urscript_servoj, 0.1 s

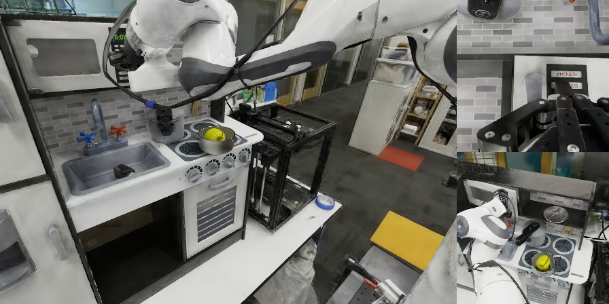R joints 3 14 25 -90 -60 145 65, 747 297 775, 86 -4 -50, 5 100 1, 1. Camera 91 531 904, 65 -59 -48, -65 -76 5
servoj([0.0537, 0.2460, 0.4444, -1.5764, -1.0482, 2.5393, 1.1385])
rq_move(251)

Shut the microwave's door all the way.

servoj([0.0818, 0.3341, 0.4411, -1.4582, -1.0649, 2.4926, 1.1058])
rq_move(252)
